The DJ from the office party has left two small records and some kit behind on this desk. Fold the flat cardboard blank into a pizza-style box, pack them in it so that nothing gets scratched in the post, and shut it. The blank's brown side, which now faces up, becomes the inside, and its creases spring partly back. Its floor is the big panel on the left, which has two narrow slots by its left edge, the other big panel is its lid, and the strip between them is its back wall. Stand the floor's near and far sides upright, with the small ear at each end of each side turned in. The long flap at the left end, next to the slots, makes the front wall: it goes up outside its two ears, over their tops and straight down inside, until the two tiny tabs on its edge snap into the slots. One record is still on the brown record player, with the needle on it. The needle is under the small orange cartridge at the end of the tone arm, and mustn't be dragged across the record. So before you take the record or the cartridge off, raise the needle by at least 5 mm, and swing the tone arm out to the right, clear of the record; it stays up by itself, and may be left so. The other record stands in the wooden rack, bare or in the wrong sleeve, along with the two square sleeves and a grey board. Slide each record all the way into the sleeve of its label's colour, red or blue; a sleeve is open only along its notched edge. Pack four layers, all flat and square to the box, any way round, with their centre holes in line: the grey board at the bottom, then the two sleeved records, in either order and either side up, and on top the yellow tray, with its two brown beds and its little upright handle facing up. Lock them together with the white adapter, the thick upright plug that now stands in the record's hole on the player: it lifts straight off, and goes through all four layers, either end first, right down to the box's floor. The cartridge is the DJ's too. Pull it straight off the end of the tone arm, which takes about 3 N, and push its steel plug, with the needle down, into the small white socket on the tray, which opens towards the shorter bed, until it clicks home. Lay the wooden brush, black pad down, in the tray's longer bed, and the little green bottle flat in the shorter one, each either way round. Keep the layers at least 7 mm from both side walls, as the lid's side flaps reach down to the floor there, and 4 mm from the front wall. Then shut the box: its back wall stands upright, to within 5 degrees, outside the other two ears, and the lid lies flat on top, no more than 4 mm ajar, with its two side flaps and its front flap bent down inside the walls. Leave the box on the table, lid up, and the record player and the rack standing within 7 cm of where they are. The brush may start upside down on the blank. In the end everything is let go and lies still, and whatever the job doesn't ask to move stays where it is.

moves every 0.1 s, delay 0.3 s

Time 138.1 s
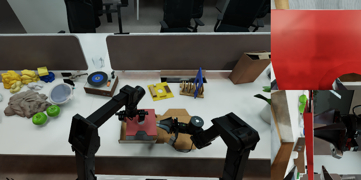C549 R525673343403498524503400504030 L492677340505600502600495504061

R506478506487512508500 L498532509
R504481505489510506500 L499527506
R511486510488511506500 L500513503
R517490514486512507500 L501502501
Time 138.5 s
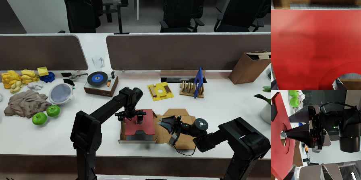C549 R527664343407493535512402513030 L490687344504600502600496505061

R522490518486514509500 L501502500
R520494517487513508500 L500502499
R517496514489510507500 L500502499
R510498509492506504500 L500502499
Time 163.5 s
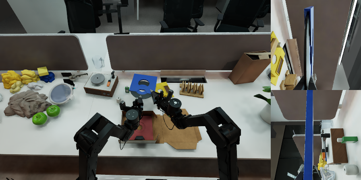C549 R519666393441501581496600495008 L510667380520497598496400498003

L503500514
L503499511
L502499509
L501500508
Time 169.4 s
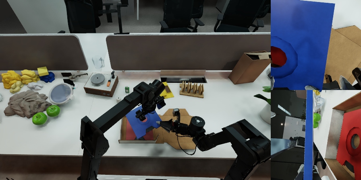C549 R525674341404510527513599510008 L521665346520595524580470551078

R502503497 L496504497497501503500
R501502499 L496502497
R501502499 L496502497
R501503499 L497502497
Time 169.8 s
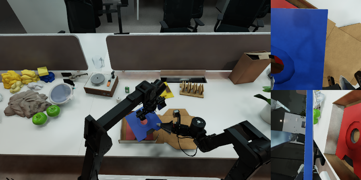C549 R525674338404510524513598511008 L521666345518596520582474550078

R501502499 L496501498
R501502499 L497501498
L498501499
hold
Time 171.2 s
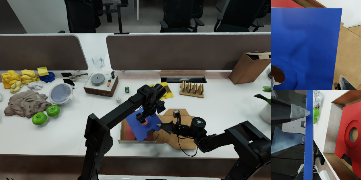C549 R525675338404511524514598511008 L521673345516597518584477550078

L502500501500500500460
L501500501500500500460
L501500501500500500460
L500499500500500500460
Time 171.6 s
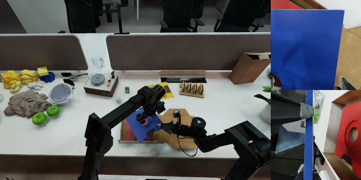C549 R525675338404511524514598511008 L521675345516597518583477550072

L500499500500500500460
L500499500500500500460
R500500500500500500523
R500500500500500500523
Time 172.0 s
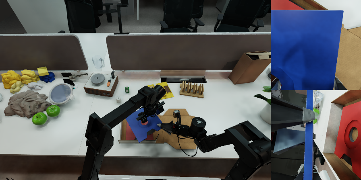C549 R526675338404511524514598511008 L521675345516597518584477550061

R500500500500500500518
hold
hold
hold
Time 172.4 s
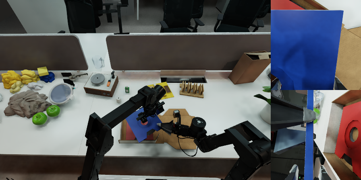C549 R525675338403511524514598511028 L521675345516597518584477550061

hold
R509499498
R518497496
R524497493
R524498492
R515503504500499495537 L499498486499505501490
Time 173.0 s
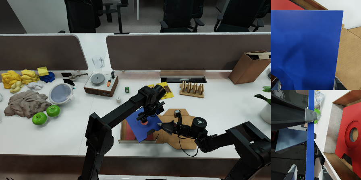C549 R528674337404511524514598512029 L521675345516597518584477550061

R507507517501500490537 L497497471498509503490
R504511525501501486524 L496495460498513504490
R503511516500501489506 L498494471499510502490
R504513521500502487500 L494503478498511503490
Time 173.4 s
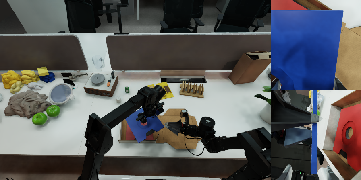C549 R535673338404513524517598513051 L520675343515597517585479548061

R504513530501502484500 L491512478497514505490
R505511526501502486500 L493511482497512504490
R505515519500502487500 L497512503498512503490
R504514520500502487500 L498516522498512503490
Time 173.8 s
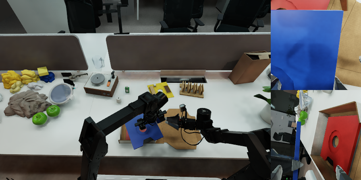C549 R536675347407526526531594516066 L518675332513598512592484536061

R505512526502502486500 L497523530497514504490
R504510517500501490500 L496517519498510503490
R504511516500501489500 L498517515497511503490
R504511521501502487500 L500522518497512503490
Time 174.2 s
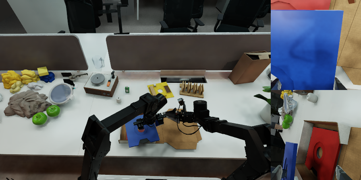C549 R538678356413540529546587518066 L516681335509599507597489522061

R504512526502502485500 L498529522496514504490
R505514529501502483500 L497519514498509503490
R506515533501503481500 L499506504499505501490
R505512523501502486500 L501499498
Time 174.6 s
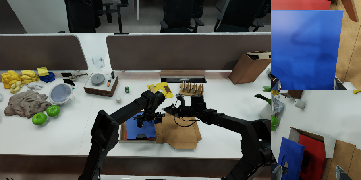C549 R539680365420551532558579520066 L515689343506600503599494509061

R505513523501502485500 L501499498
R505513529501502483500 L501499498
R504511523501502486500 L501499498
R506512523501502485500 L501500498
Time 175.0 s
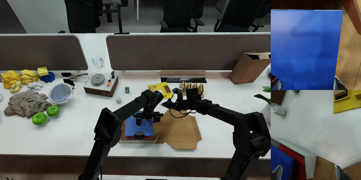C549 R542684376432564536573565521066 L514692346504600502600496505061

R506513529501502483500
R505511523501502486500
R506512522501502485500
R506512528502502483500
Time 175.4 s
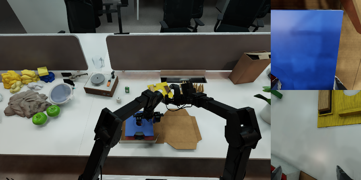C549 R544687387446574540584550521066 L514691346504600501600496504061

R505510523501502486500
R506512519500502486500
R506511520501502486500
R506512521501502486500
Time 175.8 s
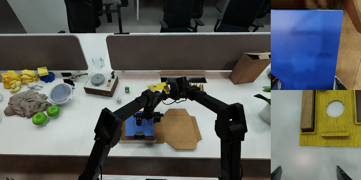C549 R546690398461581544592533521066 L514692345504600501600496504061

R504510512500501491500
R503511507500501492500
R502512506500501492500
R502512506500502492500
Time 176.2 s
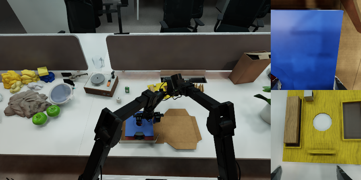C549 R547693407474584547596518521066 L514692345504600501600496504061

R502511504499502493500
R502509503500501494500
R502509503500501495500
R501509503500501495500
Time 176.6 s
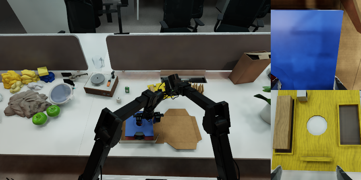C549 R548696409481586548597510520066 L514692345504600501600496504061

R501509504500501495500
R501506502500501496500
R502504500
R502502499
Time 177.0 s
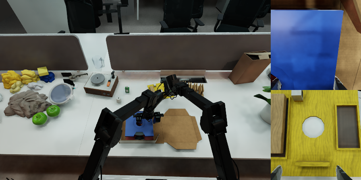C549 R548698411486586549598505520066 L514692345504600501600496504061

R502502499
R502502499
R502502499
R501502499
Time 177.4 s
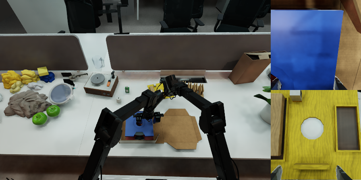C549 R548699412488586549598503520066 L514692345504600501600496504061

hold
hold
hold
hold
R499503501 L500508500
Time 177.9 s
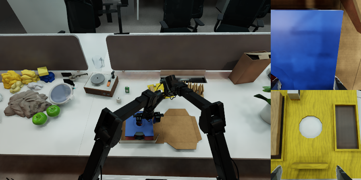C549 R549700411489587549598502520066 L514692345504600501600496504061

R499507502 L500516500500500501490
R499513503 L500521500
R499517505 L500522501
R499513504 L500515502
R499509503 L500510502
R500503502 L500505502501500500514
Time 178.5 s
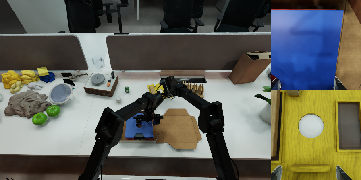C549 R549703412489587548598502520066 L514697345503600500600497504061

R500502502 L499503502501500500511
L499501502501500500509
L499501501
hold
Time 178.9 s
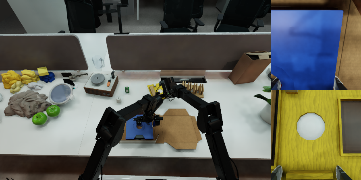C549 R548706413489587549598501520066 L514700345503600501600497504065

hold
R500501500500501500460 L500488501
R500501500500501500460 L500475501
R500490499500500500460 L499460500
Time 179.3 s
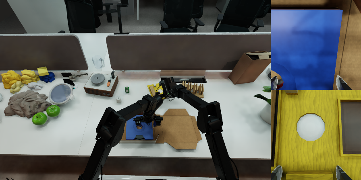C549 R548706413489587549598501520066 L514701345503600501600497504070

R500479499500500500460 L498453498
R500481499500500500460 L487468508501502501483
R499484501501500500460 L477486518503503501483
R499487502 L473497524504504501490
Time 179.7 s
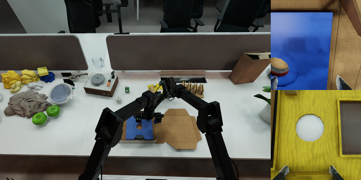C549 R549705413490587548598501519050 L514691346504600502600496504070

R499488503 L472497529506504500500
R499489502 L474495529506505499500
R499489503 L477495527506505499500
R498490502 L476495528506505499500
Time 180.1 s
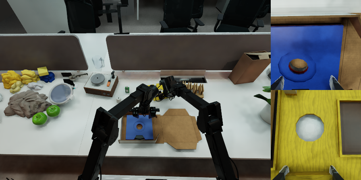C549 R549704412490588547598501519050 L506686353503600505600497501054

R499493502 L475495529506505499500
R499496501 L476495528506505499500
R500498501 L476494529507505499500
R500498501 L476495530507506499500
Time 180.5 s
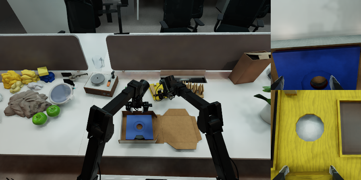C549 R549702412490587548598501519050 L497685363505599511600496495054

L477495530506506499500
L477496530506505498500
L477498529505505498500
L478498528505505498500
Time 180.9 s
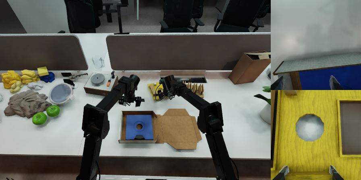C549 R549701413490587548598501519050 L487684373506598518599495490054

L478498529506506499500
L480499527506506499500
L482499525505505498500
L488499519504504498500
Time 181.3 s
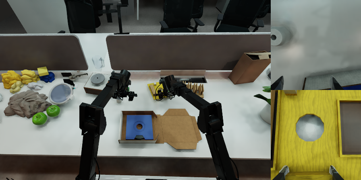C549 R549701413490587549598501519050 L477683384508597524599495485054

L492504514503504498500
L495507512503503499500
L497509511503503498500
L497508509503503498500
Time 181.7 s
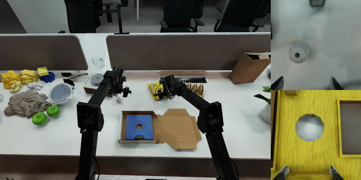C549 R549701413490587549598501519050 L469683392510595529598496480054

L497507508503502498500
L497506507
L499505507502502499500
L499504507502502499500
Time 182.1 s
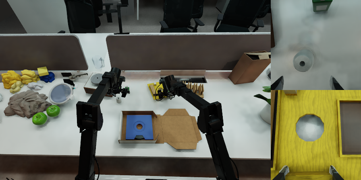C549 R548701413490587549598501519050 L467686395512594531597496477054

L498505506
L499503505
L501502503
L503501502
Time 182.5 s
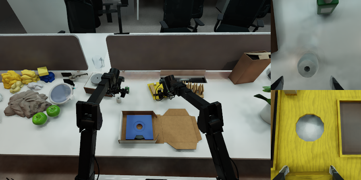C549 R548701413490587549598501519050 L465688397512594532597496476054

L503500502
L503500502
L503500502
L502500502
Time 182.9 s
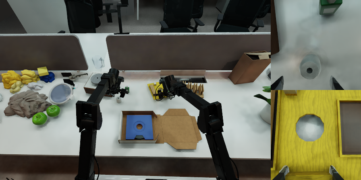C549 R548701413490587549598501519050 L465688397512594532597496476054

hold
hold
hold
hold
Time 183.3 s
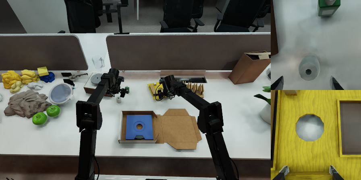C549 R548701413490587549598501519050 L465689398513594533597495475054

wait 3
R505493490500492500490 L500511500
R510486480500485500490 L500521500501500500500
R514482473501480500490 L500525500
R515484471502478500490 L500520502
R508493480501484500490 L500510503
R507496479500484501490 L500508500
